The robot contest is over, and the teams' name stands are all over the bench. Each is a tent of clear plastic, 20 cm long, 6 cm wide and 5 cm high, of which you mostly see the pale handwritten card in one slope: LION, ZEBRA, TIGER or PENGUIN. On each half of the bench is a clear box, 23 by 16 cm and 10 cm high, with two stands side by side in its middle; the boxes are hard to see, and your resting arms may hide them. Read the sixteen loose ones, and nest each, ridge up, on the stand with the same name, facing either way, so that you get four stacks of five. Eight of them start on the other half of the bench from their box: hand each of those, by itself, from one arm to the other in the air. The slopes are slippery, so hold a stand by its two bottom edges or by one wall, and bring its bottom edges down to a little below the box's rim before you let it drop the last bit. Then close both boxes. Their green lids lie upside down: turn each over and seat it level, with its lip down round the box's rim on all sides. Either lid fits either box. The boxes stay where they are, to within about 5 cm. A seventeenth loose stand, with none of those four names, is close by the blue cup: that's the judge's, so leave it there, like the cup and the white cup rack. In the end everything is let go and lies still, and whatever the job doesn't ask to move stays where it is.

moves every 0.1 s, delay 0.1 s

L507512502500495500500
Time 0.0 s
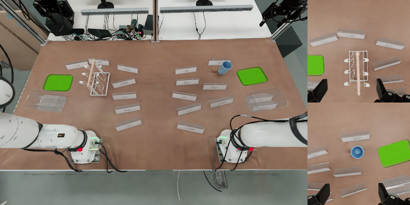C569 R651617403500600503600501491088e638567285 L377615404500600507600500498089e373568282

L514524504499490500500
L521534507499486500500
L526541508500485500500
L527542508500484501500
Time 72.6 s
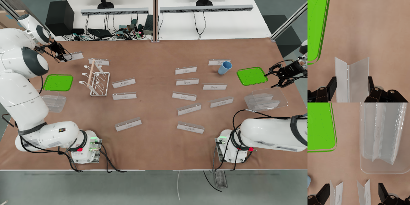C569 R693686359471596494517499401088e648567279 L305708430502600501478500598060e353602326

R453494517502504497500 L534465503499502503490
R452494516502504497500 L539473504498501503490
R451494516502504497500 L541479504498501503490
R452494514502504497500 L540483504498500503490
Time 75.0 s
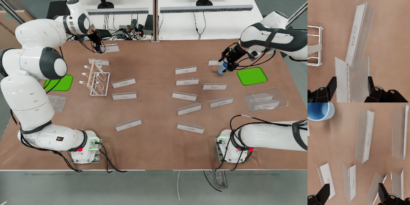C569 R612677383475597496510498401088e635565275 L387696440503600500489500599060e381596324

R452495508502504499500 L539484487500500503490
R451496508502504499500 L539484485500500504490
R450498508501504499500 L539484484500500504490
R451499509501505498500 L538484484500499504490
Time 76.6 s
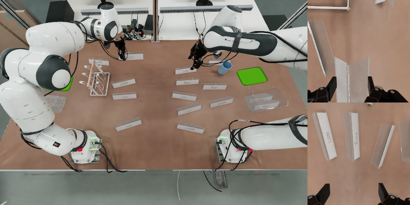C569 R556670382476597497505498400088e626567283 L439692417502600496496504600061e395588313

R452500504502503497500 L530484472504500503490
R452500504502503497500 L530483471504500503490
R452500504503503497500 L528483471504500503490
R451500503503503497500 L528483470504500502490
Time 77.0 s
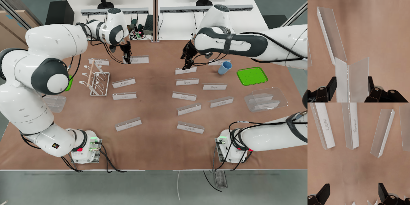C569 R542668381476597497504498400088e623569287 L450691407502600496497504600061e397585308

R450500502502503497500 L527483469505500502490
R451500502502503497500 L526484470505500502490
R451506503502503497500 L526484469505500502490
R452513503502503497500 L526484468505500502490
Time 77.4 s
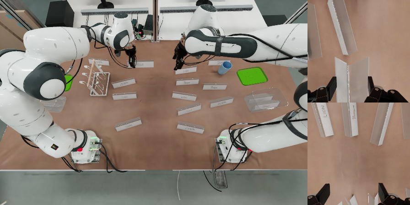C569 R528667380477597498503498400088e619571292 L460690397502600496499504600061e398582303

R454517502502503497500 L526483470505500502490
R461528503502503498500 L528483471505500502490
R468535505502502498500 L529484474505500502490
R475538506503502499500 L528484478505500502490
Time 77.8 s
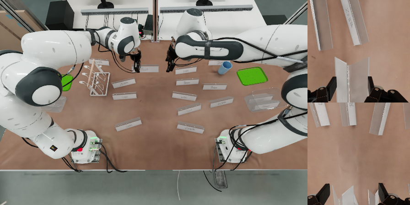C569 R517672378478598497502498400088e614575297 L469688386502600495500505600061e400580299

R481531506503502499500 L521486486505500502490
R485524506503502499500 L519486493505499502490
R488517505503502499500 L517487498505499502490
R489512505504502499500 L517487501505499502490
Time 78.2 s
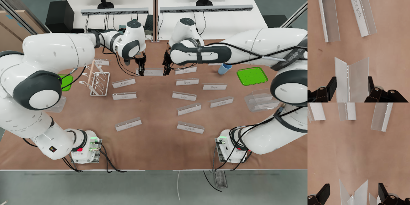C569 R513682379478598496502497400088e611578302 L476688379501600496501504600061e401579297

R491508504504502499500 L514487504505499502490
R492506503504502499500 L514487507505498502490
R492505503504502498500 L514487509505498501490
R493505503504502498500 L515487511504498501490
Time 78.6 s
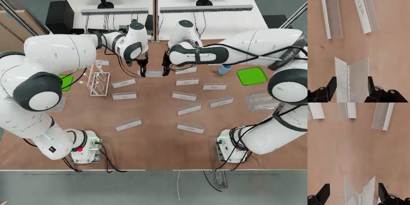C569 R512684379478598497502497400088e610579303 L479688377501600496501504600061e402579296

R492506503504502499500 L516488511504499501490
R492506503504502499500 L517489511504499502490
R493506503503502499500 L518490511504499502490
R493506503503502499500 L515491511504498502490
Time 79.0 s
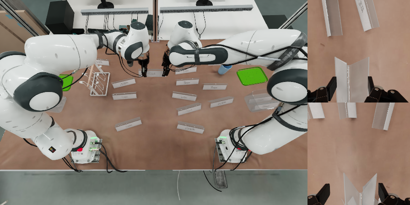C569 R512685379478598497502497400088e610579304 L482687377502600497501503600061e403579296

R494504503503502499500 L512491511504498502490
R493503503504502499500 L508490511503498502490
R493502503504502499500 L507489511504499502490
R494502503504502499500 L507489511504499502490
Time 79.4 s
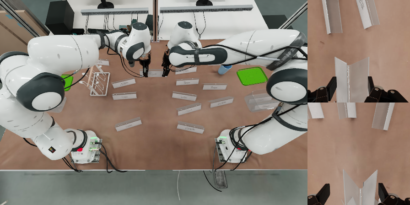C569 R512686379478598497501497400088e609580304 L483687377502600497501503600061e403580297

R495503501503501499500 L506489511503499502490
R497502501 L506491509502499502490
R499502501 L504494507
L501498505
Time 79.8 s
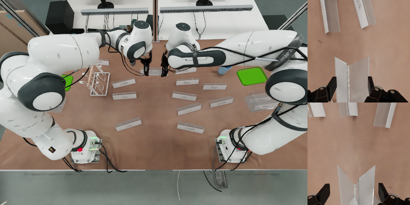C569 R510686379479598500500500400088e609580304 L485685379500600499500501600061e404581297

L499501503
L498502501
L498501499
L499499498
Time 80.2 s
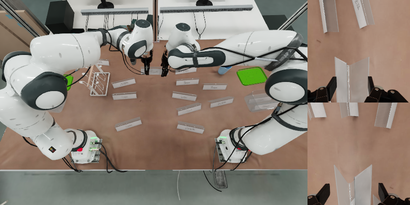C569 R510687380479598500500500400088e609580304 L485685380500600499500501600061e405581298

L500498498
L500498498
L499498499
L499499499
L498499499
L498499499
L498499499
L498499499
L498499499
L498499499
L498499499
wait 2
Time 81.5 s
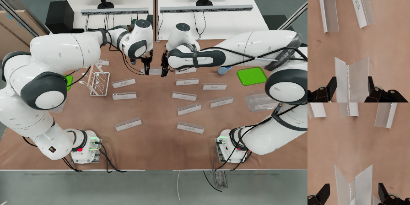C569 R510687380479598500500500400088e609580304 L485685380500600499500501600061e404581298

hold
hold
hold
R500499500500500500460
R500499500500500500460
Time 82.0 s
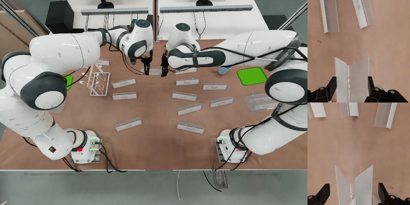C569 R510687380479598500500500400088e609580304 L485685380500600499500501600061e404581298

R500499500500500500460
R501500499500500500460
R501500500500500500460
R501500500500500500460
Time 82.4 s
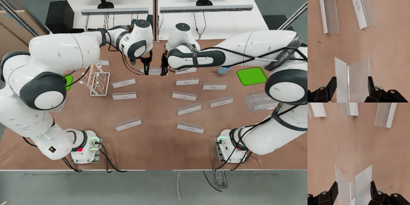C569 R510686380479598500500500400061e608580304 L484685380499600499500501600061e404581298

R501500500500500500460
hold
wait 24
L501500499500500500529
L501500499500500500529
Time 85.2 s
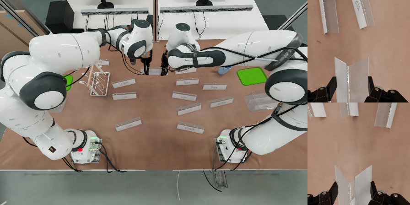C569 R510687380479598500500500400061e609580304 L485685380500600500500500600061e404581298

L501500499500500500529
L501499500500499500523
L499499502500498500509
R499499498 L498499503
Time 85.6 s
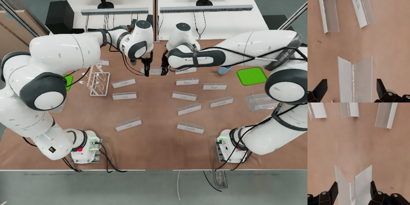C569 R511687380479598500500500400061e609580304 L486685379500600500502500600089e404581298

R498499498 L498500503
R498499498 L498500503
R499499498 L499500502
R499499498
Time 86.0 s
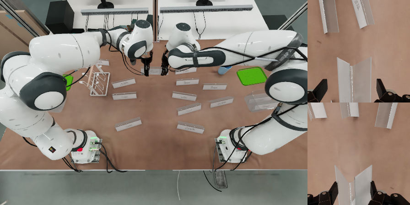C569 R511687380479598500500500400061e609580304 L485685379500600500501500600089e404581298

R499499498
hold
hold
hold
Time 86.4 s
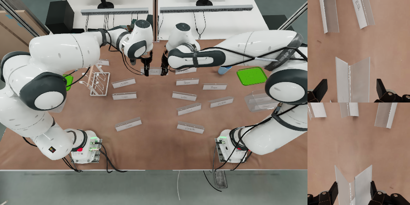C569 R510687380479598500500500400061e609580304 L485685380500600500500500600089e404581298

L490488501
L481477502
L471467502
L472470499
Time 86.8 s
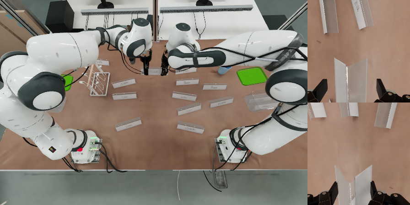C569 R510686380479598500500500400061e609580304 L483682381500600500499500600089e403580297

R509500500 L465476500
R518500500 L459483501
R527500500 L454487504
R524499500 L461491503
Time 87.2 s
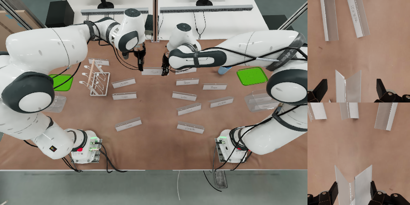C569 R513687380480598501501501400061e610579303 L474673383500600501497499600089e398576294

R530499500 L461496505499502500500
R535498499 L460500507
R541499499 L456503510499502500500
R535498499 L464503509
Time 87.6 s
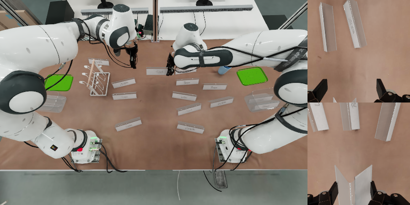C569 R522687380480598500501501400061e613576300 L462672386500600500497500600089e393574292

R537498500 L463503510499501500500
R538498500499500501490 L463504511
R542499501 L459504513
R534498502 L466503511
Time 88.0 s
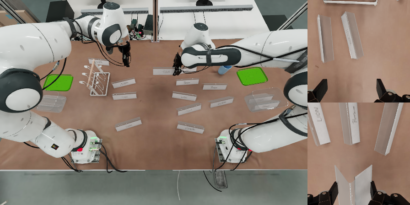C569 R534687381481598500502500400061e617573297 L450673390499600499495501600089e390573291

R535498502500500501490 L465503512
R535498502 L464503513
R539498502500499502490 L460503514501502499500
R532498503 L467503511
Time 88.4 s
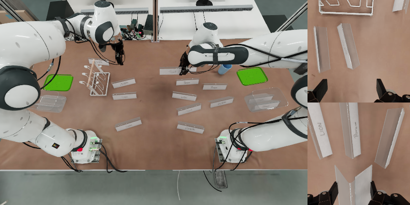C569 R546688382481598500503500400061e621571293 L439673395499600499495501600089e388573292

R534497503 L465503511
R535497504500499501490 L464503512
R539498504 L460503514500502499500
R532497503 L467502512
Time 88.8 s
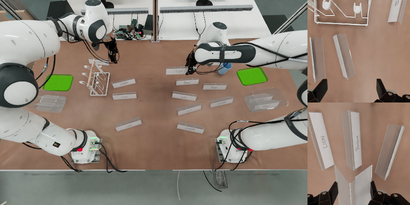C569 R557688383481598499504500400061e624570291 L428674399499600499494500600089e385572292

R533497502 L466503513
R534496501499499502490 L465504514500502499500
R539496501 L461504516
R532496500 L468505514
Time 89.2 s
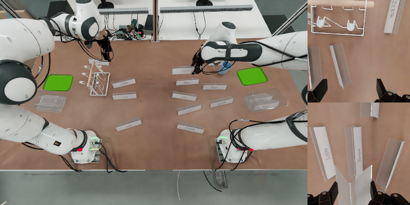C569 R569689385481598500505501400061e626569288 L416675403499600499493501600089e383572293

R533496499499499502490 L467506515501502499500
R534496498 L466507517
R538496498499498501490 L462508519500502500500
R531495498 L469508517
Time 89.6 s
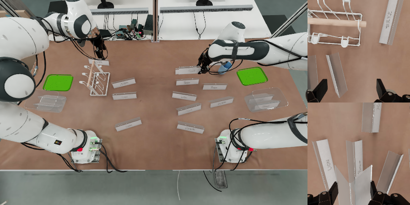C569 R581689386481598500507501400061e628568286 L405675407500600500492500600089e381572294

R532495497 L467508518
R534495497 L466508519500502500500
R538496496499499502490 L461507521
R531496497 L467507520
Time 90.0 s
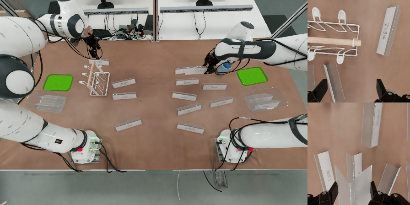C569 R592690386482598500508501400061e630567284 L393676409500600499491501600089e379573295

R532495496 L465507519500502500500
R533495496499499502490 L464507518
R537495495 L459507518500502500500
R530495496 L466506516
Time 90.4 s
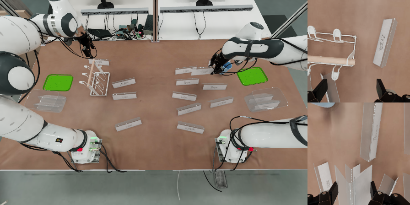C569 R604690385482598499509501400061e632567283 L381677412500600499490501600089e377574297

R532495495499499502490 L464507514
R533495494 L463507513500502500500
R538495494499498502490 L458507512
R531495495 L465507511
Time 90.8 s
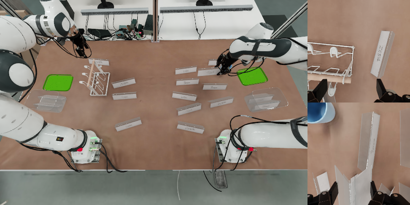C569 R615691384482598499511501401061e634566281 L369678413500600499490501599089e374574298

R532495494 L463507509501502500500
R534495494499498501490 L462507507
R538496492 L457508505500502500500
R532495494 L465508504
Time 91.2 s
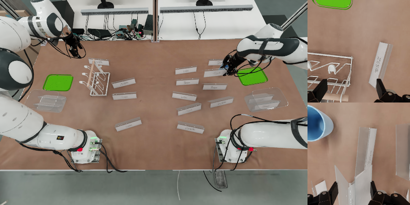C569 R626691383481598498512501401061e636566280 L357679413500600500489500599089e372575299

R535496493 L463508502
R537496492499498500490 L462508500500502500500
R541496490 L458508498
R535495491 L465508498
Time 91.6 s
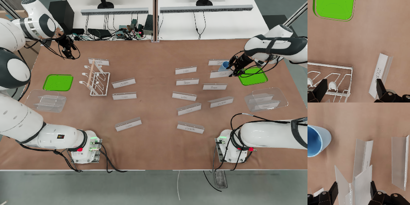C569 R637691381480598498513501401061e638566279 L346680411500600499488501599089e369575300

R537495490 L464509495500502500500
R538495489499498499490 L463510492
R543496488 L459510489500502500500
R536496490 L466509491
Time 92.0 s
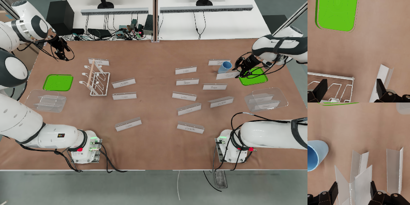C569 R648691378480598498514501401061e639566279 L334681408500600499487501599089e367575299

R537496489 L466509489
R538496488 L466508486501502500500
R542497486 L462509483
R536496488 L469507485
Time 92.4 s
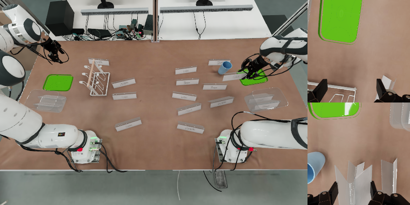C569 R659692375480598498514501401061e641566278 L323683404500600499486501599089e364575299

R537496488 L469506482
R538497487 L469504480501502500500
R543497486 L466504476
R536497488 L473503479
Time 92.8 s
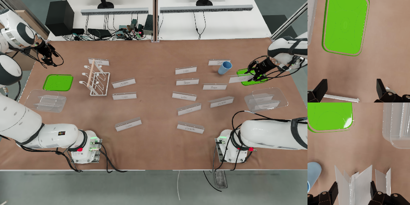C569 R669692371480598499514501401061e643566278 L312685398500600499485501599089e362575298

R538497488 L473502476
R540497488 L473503474501502499500
R544498487 L470503471
R538497490 L476503476
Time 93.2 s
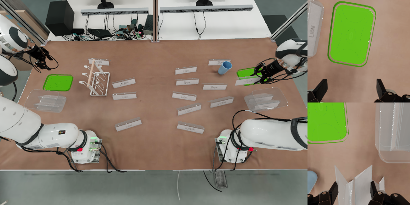C569 R679692367480598499514502401061e644566277 L302686391500600499484501599089e360574296

R540498490498498499490 L476503474
R543498489497498499490 L476503472501502500500
R547499487497498499490 L474503467
R542500490497499499490 L479502472
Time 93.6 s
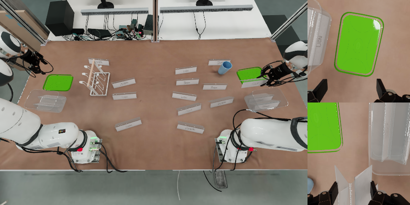C569 R689692362480598500515503401061e645566276 L293687382500600499483502598089e358573293

R544502490497499499490 L480502469
R545503489496499499490 L480502467501502500500
R549504487496499499490 L478503463
R543503489495499499490 L482502469501503501500
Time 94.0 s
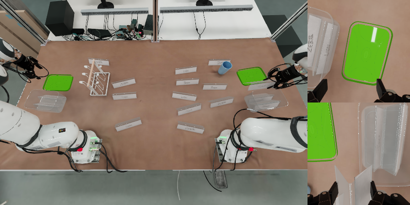C569 R699692357480598501515504401061e647566276 L286689373501600499481501598089e356572290

R545503488495499499490 L483502466501503501500
R546503487496499499490 L484502463501503501500
R550503485496499499490 L482502458501503501500
R544503488496499499490 L485501464500503502500
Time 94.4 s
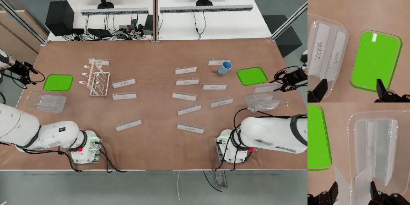C569 R709692352480598501514504401061e650567278 L281690363502600500480501598089e355571286

R542510489496499499490 L486500462500503502500
R541517490495499500490 L488500460500504502500
R542524490496499500490 L487501454499504503500
R537522494496499500490 L489500461499504503500
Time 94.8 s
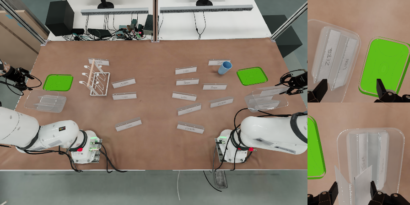C569 R719694347481598500515503401061e653568281 L277692352502600500478500598089e355570281

R530530500 L490500459499504503500
R522538506 L492500457500504503500
R517545509 L491501452500504503500
R515540509 L493500459500504502500
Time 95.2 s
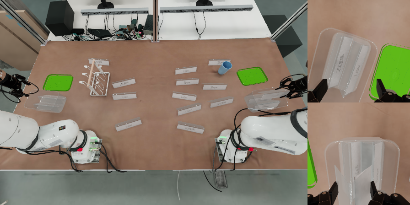C569 R724702344481598498516501401061e656570287 L274693340502600500477500597089e355568276

R513532509 L495499458500504502500
R511523510 L496499457499504502500
R511517512 L496499453499504503500
R511512512 L497499461499504503500
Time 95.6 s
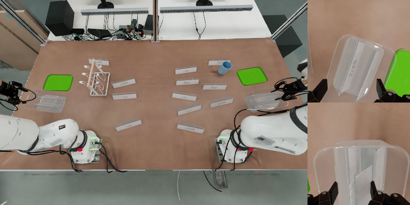C569 R724711344481598497516500401061e659573293 L272694328502600500476500597089e356567270

R511511511 L498499459500504503500
R512512511 L498499457500504503500
R512513511 L497499452500504503500
R512512511 L498498460500504502500
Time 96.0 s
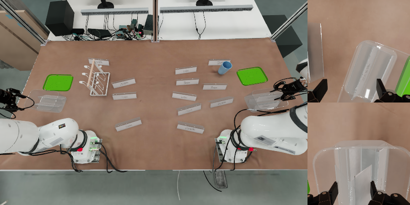C569 R724712344480598497516500401061e660574294 L272696316502600500475501597089e358566263

R512511510 L498498459500504502500
R512509510 L497498458500505503500
R512508510 L497499453500504503500
R512507510 L497499461500504503500
